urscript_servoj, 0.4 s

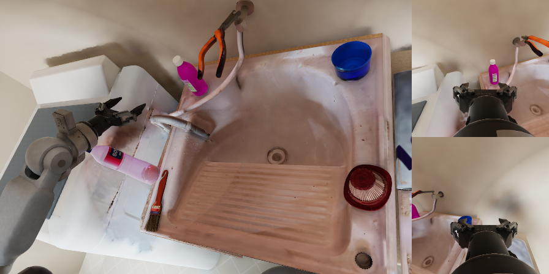R joints -81 44 47 119 49 -35 -9, 537 -329 200, 91 29 -29, 29 -96 -4, 102. L joints -65 24 104 -120 -64 37 -2, 513 429 202, 86 -7 -50, -19 -96 -19, 97. Camera 145 -206 703, 37 52 -77, 23 -85 -47
servoj([-1.4108, 0.7746, 0.8213, 2.0709, 0.8510, -0.6074, -0.1648]) # right
rq_move(0) # right
servoj([-1.1373, 0.4231, 1.8119, -2.0947, -1.1176, 0.6532, -0.0319]) # left
rq_move(12) # left

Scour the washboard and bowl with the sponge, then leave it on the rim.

servoj([-1.0667, 0.4810, 1.5887, -2.1858, -1.5957, 0.7281, -0.5957]) # left
rq_move(0) # left
